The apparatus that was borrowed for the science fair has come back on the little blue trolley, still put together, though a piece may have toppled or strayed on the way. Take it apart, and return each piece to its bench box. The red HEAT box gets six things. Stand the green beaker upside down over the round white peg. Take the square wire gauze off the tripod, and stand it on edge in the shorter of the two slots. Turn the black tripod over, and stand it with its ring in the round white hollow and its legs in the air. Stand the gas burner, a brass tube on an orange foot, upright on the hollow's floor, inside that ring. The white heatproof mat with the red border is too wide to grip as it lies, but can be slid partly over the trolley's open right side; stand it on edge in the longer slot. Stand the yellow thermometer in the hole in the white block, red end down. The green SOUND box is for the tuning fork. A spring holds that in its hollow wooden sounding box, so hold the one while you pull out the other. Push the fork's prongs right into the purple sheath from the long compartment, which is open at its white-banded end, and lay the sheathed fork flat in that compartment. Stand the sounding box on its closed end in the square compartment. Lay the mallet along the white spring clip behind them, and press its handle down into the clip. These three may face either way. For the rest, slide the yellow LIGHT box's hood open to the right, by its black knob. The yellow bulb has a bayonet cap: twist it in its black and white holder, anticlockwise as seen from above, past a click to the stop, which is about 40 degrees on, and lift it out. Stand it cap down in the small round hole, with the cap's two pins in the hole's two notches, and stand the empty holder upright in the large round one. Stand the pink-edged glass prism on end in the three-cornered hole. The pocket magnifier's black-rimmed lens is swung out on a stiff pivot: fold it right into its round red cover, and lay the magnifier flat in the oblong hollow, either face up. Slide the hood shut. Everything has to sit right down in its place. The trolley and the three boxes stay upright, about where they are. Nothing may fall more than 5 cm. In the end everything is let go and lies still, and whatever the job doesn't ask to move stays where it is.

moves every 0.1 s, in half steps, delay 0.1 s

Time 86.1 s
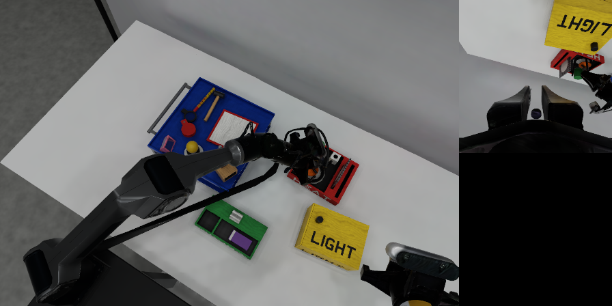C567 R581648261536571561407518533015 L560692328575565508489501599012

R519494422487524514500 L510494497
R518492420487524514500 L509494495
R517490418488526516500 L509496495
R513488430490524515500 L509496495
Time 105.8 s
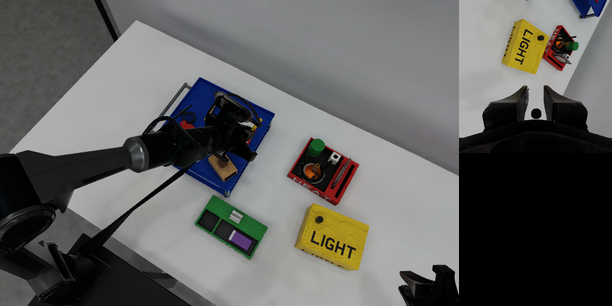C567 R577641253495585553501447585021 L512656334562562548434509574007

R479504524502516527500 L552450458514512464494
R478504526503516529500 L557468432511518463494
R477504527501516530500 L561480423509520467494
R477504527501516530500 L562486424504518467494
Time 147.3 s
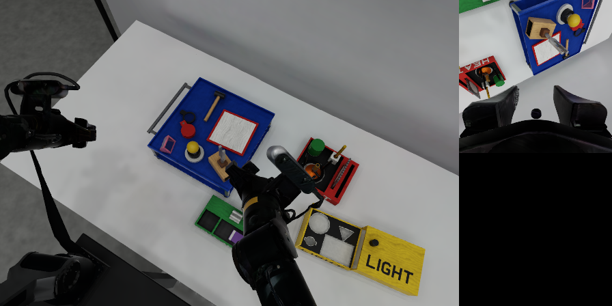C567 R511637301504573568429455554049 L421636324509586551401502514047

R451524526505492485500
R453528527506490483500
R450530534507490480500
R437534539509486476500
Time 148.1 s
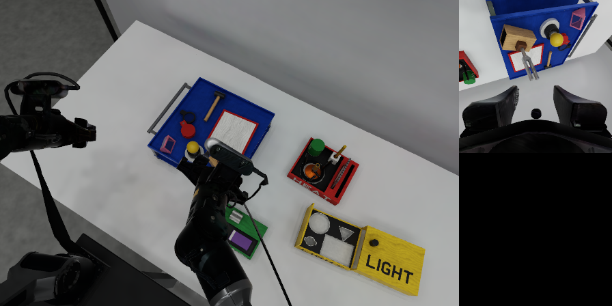C567 R492645310507566575414466538049 L421636324509586551401502514047

R443552538509486472500
R442556536511484471500
R452552533509486472500
R463556531509488472500
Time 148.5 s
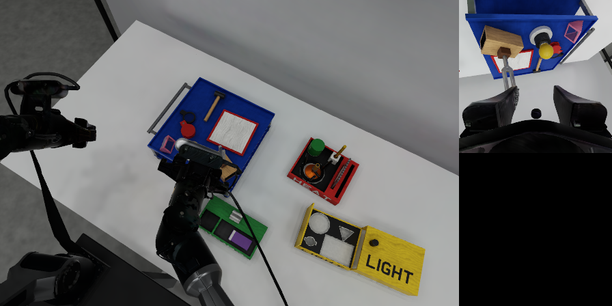C567 R481653316508560579407477527049 L421636324509586551401502514047

R471552530510490473500
R478550529508492474500
R482544524508494477500
R492528514505496485500
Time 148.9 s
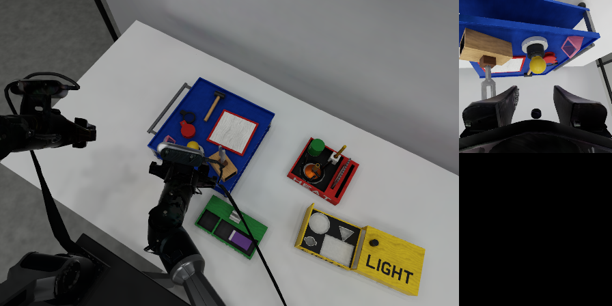C567 R475661321509555583403488519049 L421636324509586551401502514047

R497524511505498488500
R503522512503500489500
R503526512503500489500
R504526511502500487500
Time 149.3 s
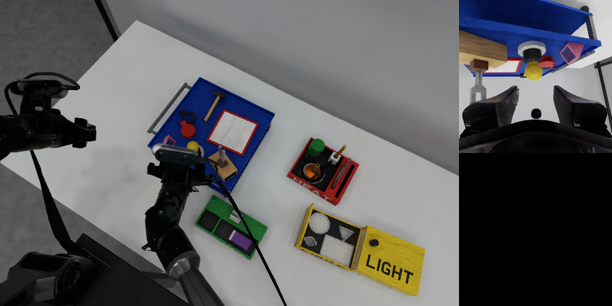C567 R473664323510553584402492516049 L421636324509585551401502514047

R503524510502500487500
R503522510503500489500
R505522509503500489500
R507520508501500490500
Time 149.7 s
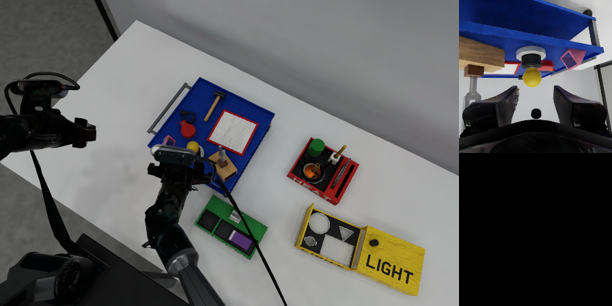C567 R473668324510552585401496515049 L421636324509585551401502514047

R507514505500502493500
R506510503500502493500
R507506500501502495500
R509508499500502493500
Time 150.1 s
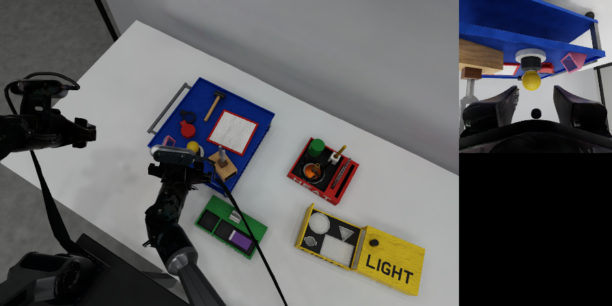C567 R472669325511551585401497514049 L421636324509585551401502514047

R509508499500502496500
R509510499
R509510499
R506508499
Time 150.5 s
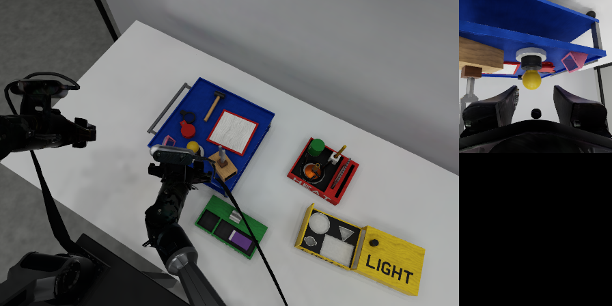C567 R473669325511551585401498514049 L421636324509585551401502514047

R504508500
R503506498
R502502499
hold
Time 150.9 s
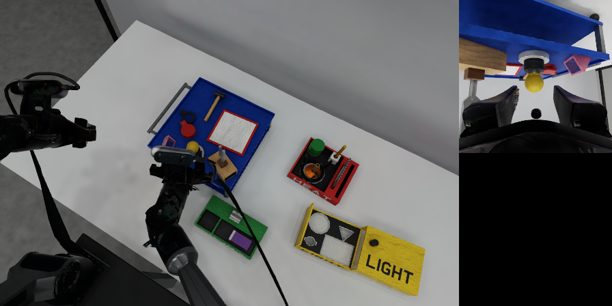C567 R473670325512551585401500515049 L421636324509585551401502514047

hold
hold
R505504516
R508512530
R512516537
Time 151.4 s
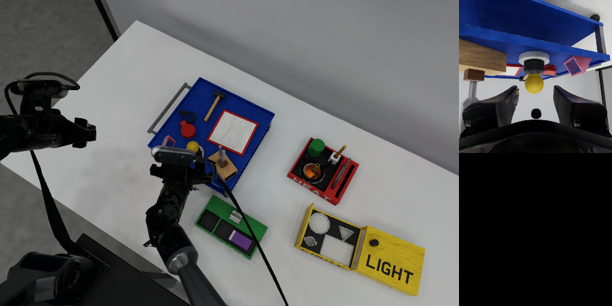C567 R473670326512551585401500515049 L421636324509585551401502514047

R512514532499502503500
R506510526
R501506522
R500506521
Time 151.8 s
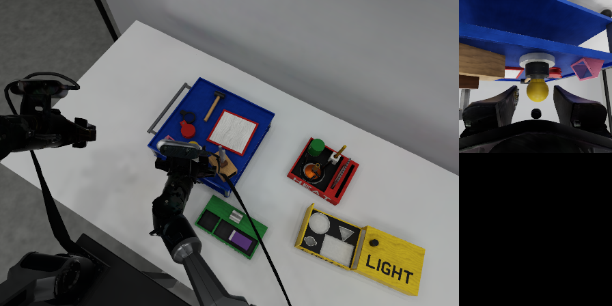C567 R475673331513551585401499516049 L421636324509585551401502514047

R502506520
R503506517
R498500508500498500500
R494496501
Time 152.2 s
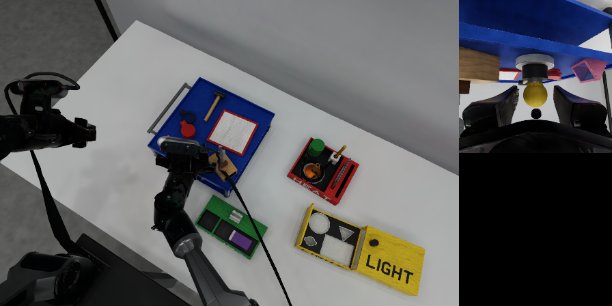C567 R475675333513551585401499515049 L421636324509585551401502514047

R495496499
R496494500
R496494500
R496494500
R496494500
R495494499
R496496500
R496496500
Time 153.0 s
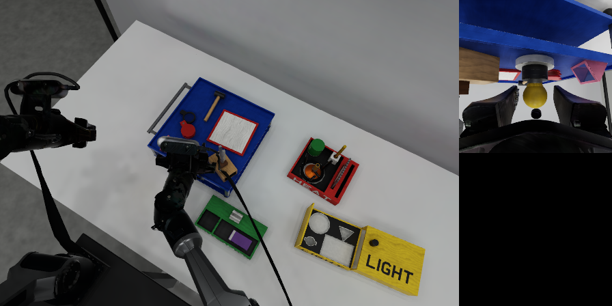C567 R475675333513551585401500515049 L421636324509585551401502514047

R497496499
hold
hold
hold
R500500500502500499460
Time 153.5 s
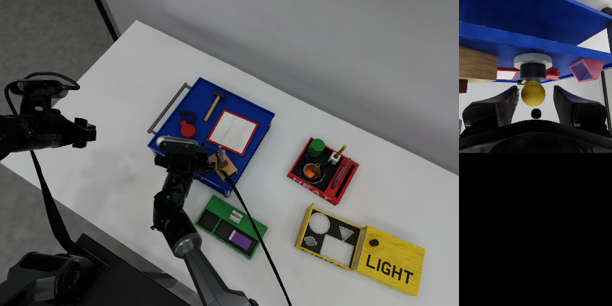C567 R474674333512551585401499515049 L421636324509585551401502514047

R500500500502500499460
R500500500501500497466
R500500500499500498470
R500500500499500498470
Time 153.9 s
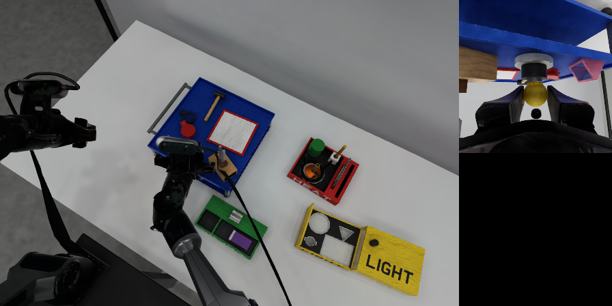C567 R474674333512551585401499515031 L421636324509585551401502514047

R501500502500500500470
hold
hold
hold
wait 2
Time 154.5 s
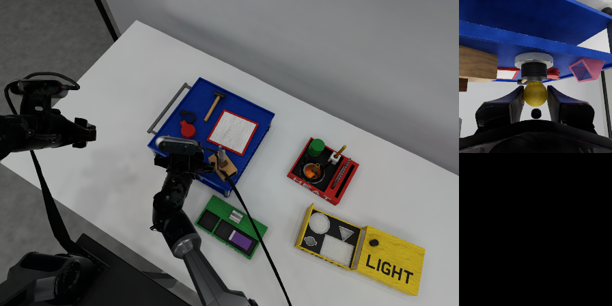C567 R474674333513551585401500515031 L421636324509585551401502514047

hold
R500484500
R499466498502500503490
R499456498
R502448499
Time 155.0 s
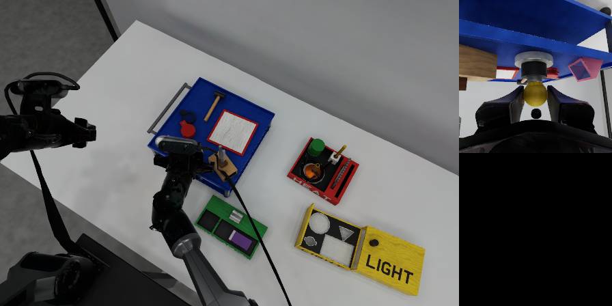C567 R474673333512551585401499514031 L421636324509585551401502514047

R502450499
R502452499
R504468500502500499490
R504484500
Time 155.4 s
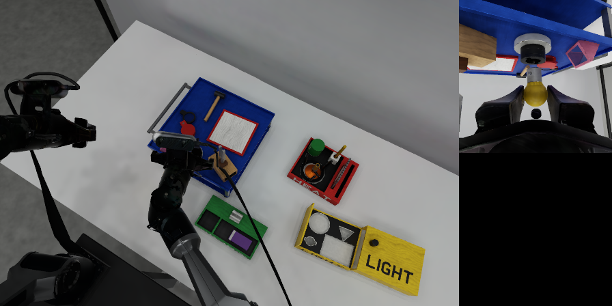C567 R473668333512551585401499514031 L421636324509585551401502514047

R505496501501500497490
R505498501
R505498501
R505498501
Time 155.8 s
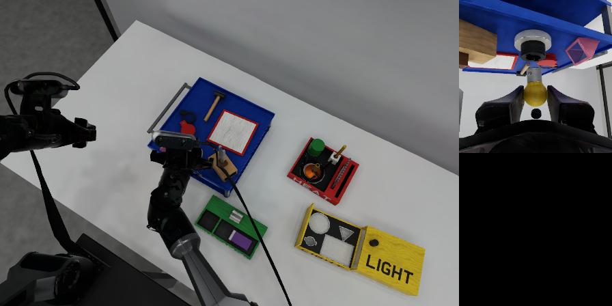C567 R473667333512551585401499514031 L421636324509585551401502514047

R504496502
R505498501
R505498501
R504498500
R504498500
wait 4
R500496500
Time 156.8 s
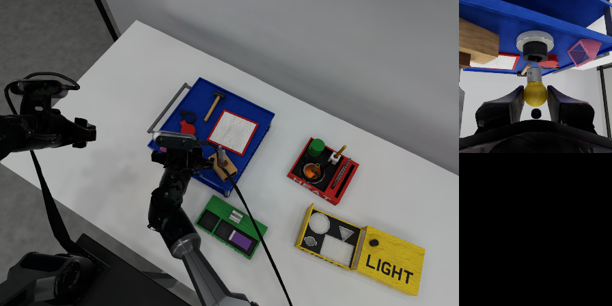C567 R474667333512551585401500514031 L421636324509585551401502514047

R500496500
R498496501
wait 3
R499472494502498499490
R499448487502494499490
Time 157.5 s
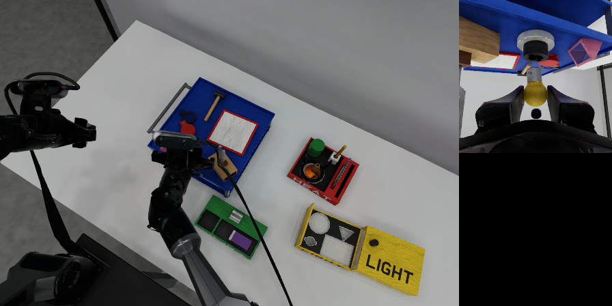C567 R474667333512551585401500514031 L421636324509585551401502514047

R508414474503488498490
R515394466504482495490
R534394459506476490490
R551398456505472485490
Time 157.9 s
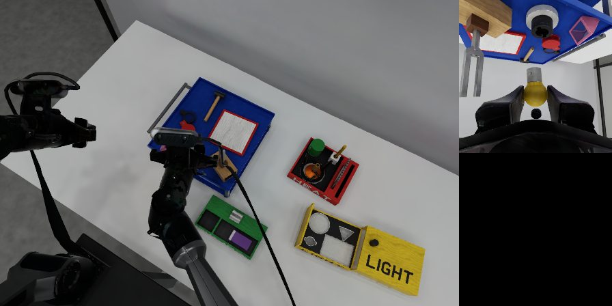C567 R477653328509549586400501510031 L421636324509585551401502514047

R560428456503472482490
R564452458502472483490
R560470460502474483490
R559490459499476482490
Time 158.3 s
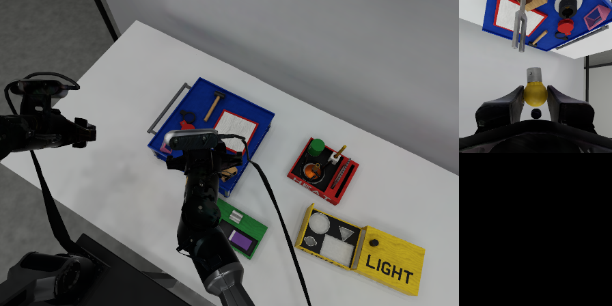C567 R488639321501547588400509496031 L421636324509585551401502514047

R561500458497478483490
R563506457497478483490
R563514457495480484490
R562520455495482484490
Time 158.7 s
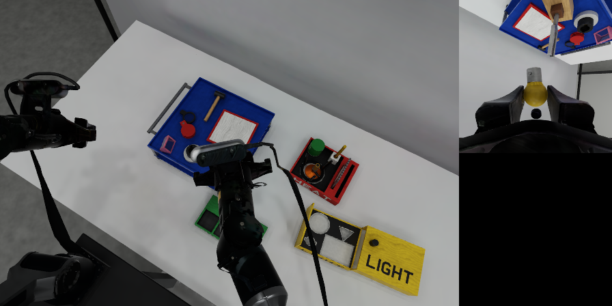C567 R501638314496549587403518486031 L421636324509585551401502514047

R558526457495482484490
R557532455494484485490
R557536455492484486490
R555538456492486486490
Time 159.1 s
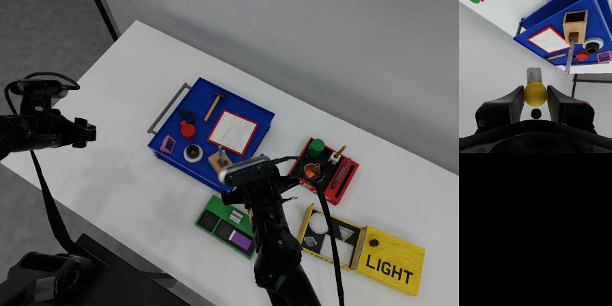C567 R513641307494552585406525478031 L421636324509585551401502514047

R503518470497478499490
R450498483504470511490
R430488492506470515490
R468506477503474510490
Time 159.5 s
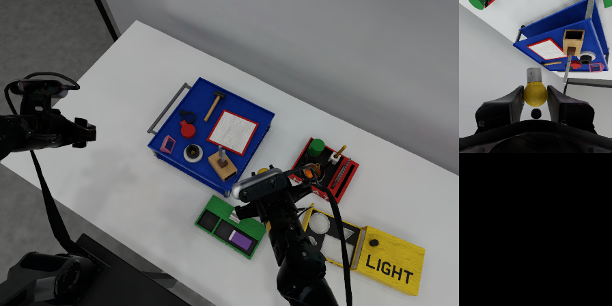C567 R515643302486553584409526468031 L421636324509585551401502514047

R512528461497480502490
R537540456495486499490
R545546453492488498490
R541548451494486497490
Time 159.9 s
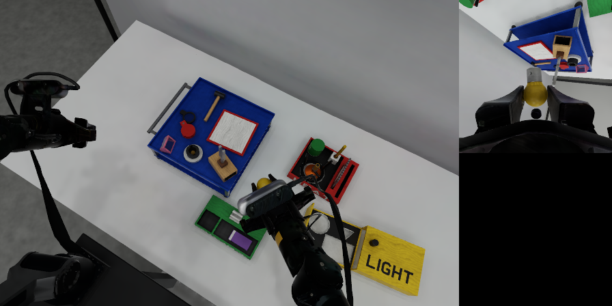C567 R517646297477553581412525459031 L421636324509585551401502514047

R536546451494486497490
R533550449495484499490
R532552447494484501490
R528550449492482502490
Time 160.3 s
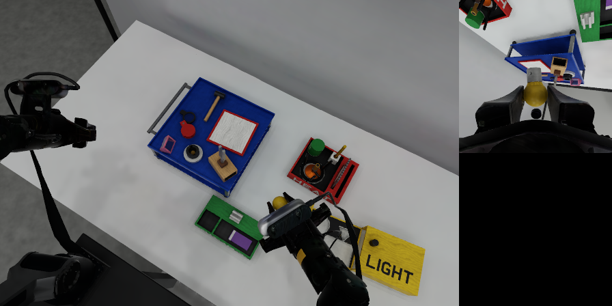C567 R526654289474557578415525453031 L421636324509585551401502514047

R528550449493482508490
R530552448494482513490
R526554450495482515490
R530562457494484517490
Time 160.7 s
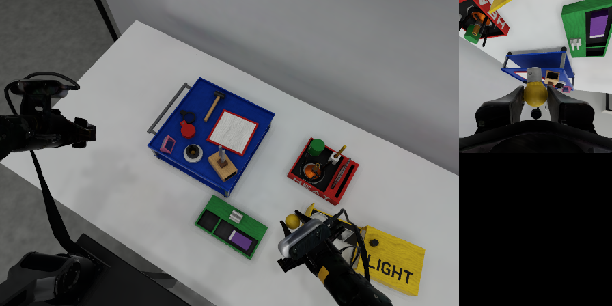C567 R533661281466559574418520446031 L421636324509585551401502514047

R536564463494486522490
R536560467495490524490
R539560480498494524490
R541562490500496523490
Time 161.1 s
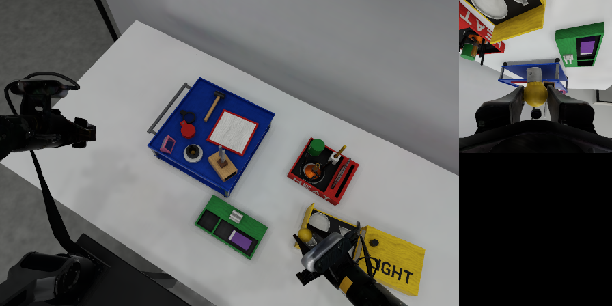C567 R541670276457557570419511442031 L421636324509585551401502514047

R540560497501498522490
R532554507503498517490
R521548509503498512490
R512542509503498510490
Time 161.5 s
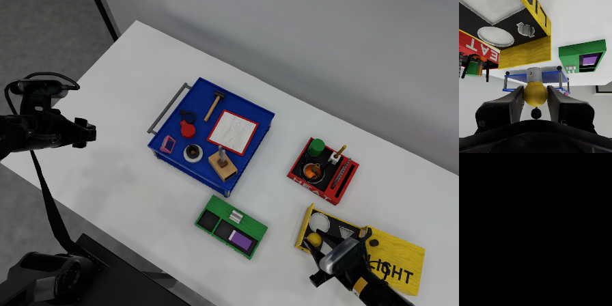C567 R549680275452554570419503442031 L421636324509585551401502514047

R508534507502500508490
R506526506502500508490
R503522505502502508490
R501518506504502507490
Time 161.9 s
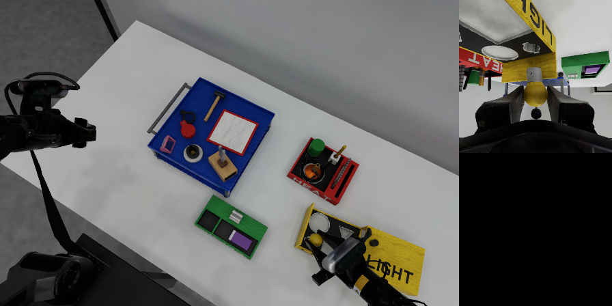C567 R551686275451553569419501441031 L421636324509585551401502514047

R499518505504502507490
R499516505504502507490
R499516505504502507490
R499514505503502505490
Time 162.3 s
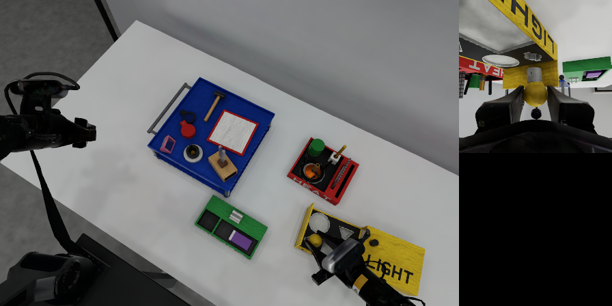C567 R551689275451553569419501441031 L421636324509585551401502514047

R498510504503502505490
R498504504501502506490
R498502504501502506490
R496500505501502506490
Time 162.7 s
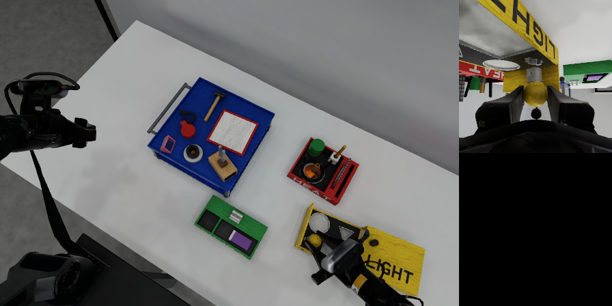C567 R552691276451553569419501441031 L421636324509585551401502514047

R495500503501502506490
R495502503501502506490
R495500503501502506490
R497500502
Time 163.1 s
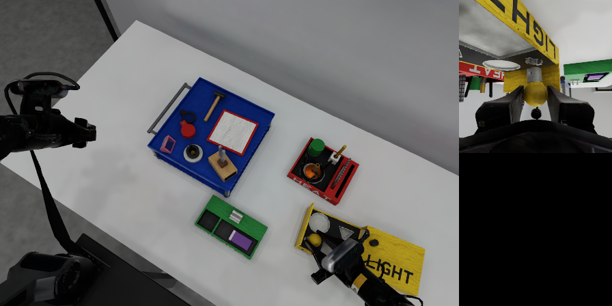C567 R552691276450552570419500442031 L421636324509585551401502514047

hold
hold
hold
hold
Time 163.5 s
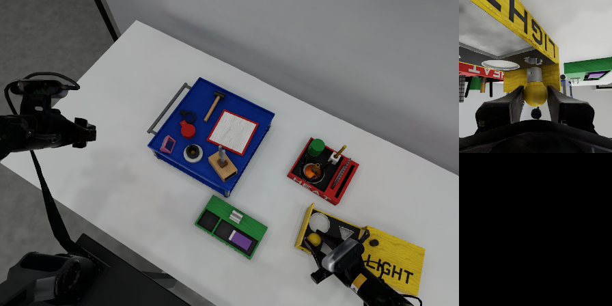C567 R551691276450551570418499442031 L421636324509585551401502514047

R500506500
R502512499
R502510499
R503510501
R504508502
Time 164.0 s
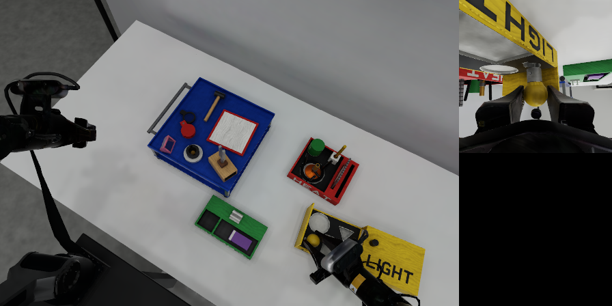C567 R551692276450551570418498443031 L421636324509585551401502514047

R504510502
R504510502
R504512502
R503516501
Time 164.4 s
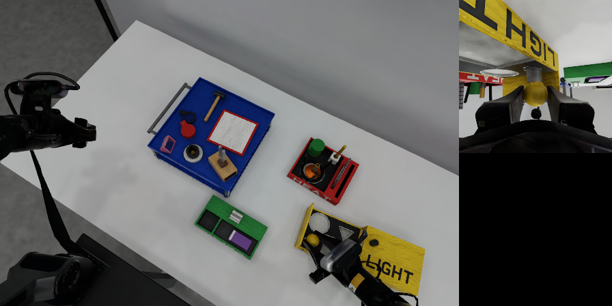C567 R551694276450551570418498443031 L421636324509585551401502514047

R503516501
R503516501
R502516499
R502516499502498499490
